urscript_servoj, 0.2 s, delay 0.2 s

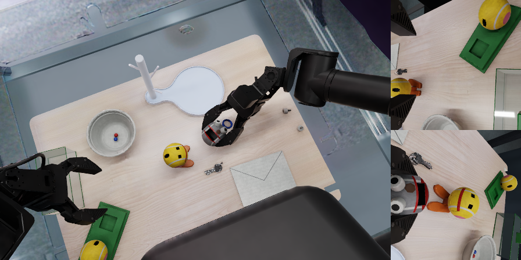R joints -33 -54 71 -82 -20 -14 57, 313 -115 57, -23 72 -66, 96 27 -3, 57. L joints -86 81 -107 -137 -148 -39 50, 263 201 181, -19 -46 -87, 98 -13 -15, 92. Camera 146 8 904, 23 -10 -97, -38 -92 0
servoj([-0.5772, -0.9393, 1.2439, -1.4362, -0.3575, -0.2523, 0.9998]) # right
rq_move(120) # right
servoj([-1.4994, 1.4184, -1.8605, -2.3967, -2.5852, -0.6749, 0.8692]) # left
rq_move(38) # left

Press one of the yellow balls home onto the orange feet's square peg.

servoj([-0.5650, -0.9030, 1.2506, -1.3654, -0.3458, -0.2877, 1.0026]) # right
rq_move(160) # right
